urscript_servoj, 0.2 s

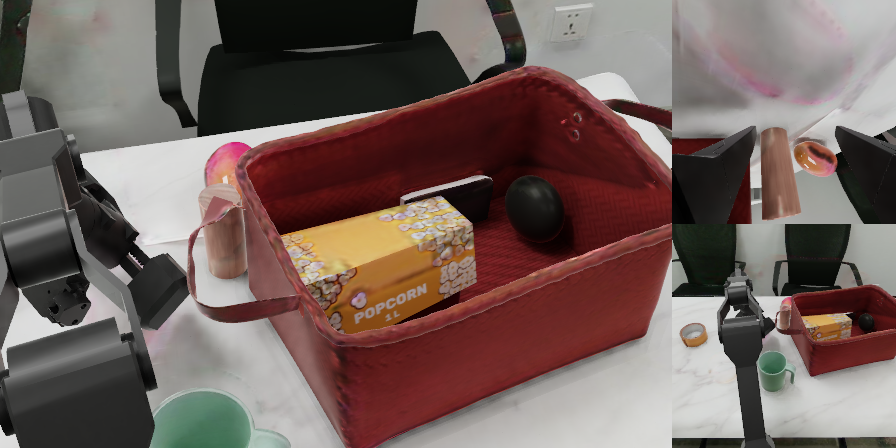R joints -10 135 110 -45 26 -114, 508 -165 50, 22 -49 -84, 97 21 14, 72. Camera -120 -7 720, 61 -37 -71, -52 -85 0
servoj([-0.1692, 2.3529, 1.9136, -0.7869, 0.4583, -1.9917])
rq_move(41)

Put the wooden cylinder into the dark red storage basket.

servoj([-0.1771, 2.3652, 1.9286, -0.8016, 0.4558, -1.9942])
rq_move(44)
